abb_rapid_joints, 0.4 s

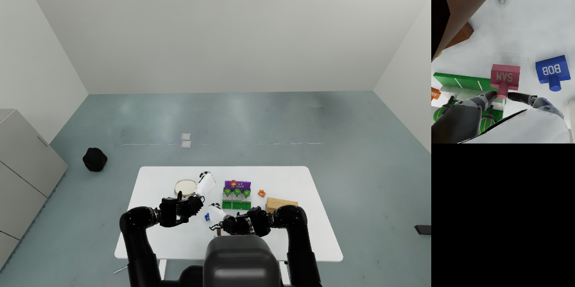R joints 93 -3 -24 89 -128 22 -18, 431 21 20, 48 -23 -85, 15 97 -18, 13, tips -25 138 199, -32 170 214, -39 127 163, -60 130 156, -81 134 150. L joints -96 26 29 -88 122 -5 34, 546 99 164, 61 20 -77, 49 -85 17, 22, tips 29 116 189, 30 175 200, 37 127 148, 58 132 141, 79 136 135. Camera -72 22 1126, 69 1 -73, -2 -100 -3
T_ROB_R: MoveAbsJ [93.1,-2.6,-24.3,88.6,-128.3,22.1,-17.5], vmax, fine, tool0;
T_ROB_R: g_MoveTo 12.9;
T_ROB_R: Set_thumb [-24.8,138.0,199.0];
T_ROB_R: Set_index [-32.4,170.1,213.5];
T_ROB_R: Set_middle [-38.9,127.5,163.0];
T_ROB_R: Set_ring [-60.2,130.2,156.0];
T_ROB_R: Set_little [-81.5,133.7,150.1];
T_ROB_L: MoveAbsJ [-96.5,26.3,28.6,-88.3,121.6,-4.9,34.3], vmax, fine, tool0;
T_ROB_L: g_MoveTo 22.4;
T_ROB_L: Set_thumb [28.9,115.8,188.9];
T_ROB_L: Set_index [30.4,175.1,199.6];
T_ROB_L: Set_middle [36.9,126.9,148.1];
T_ROB_L: Set_ring [58.4,131.9,141.4];
T_ROB_L: Set_little [79.5,135.9,134.8];

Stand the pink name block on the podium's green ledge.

T_ROB_R: MoveAbsJ [95.1,-3.6,-23.3,90.3,-127.5,22.9,-16.7], vmax, fine, tool0;
T_ROB_R: g_MoveTo 0.0;
T_ROB_R: Set_thumb [-24.8,137.9,199.1];
T_ROB_L: g_MoveTo 27.4;
T_ROB_L: Set_thumb [29.0,116.3,188.9];
T_ROB_L: Set_index [30.4,174.3,199.5];
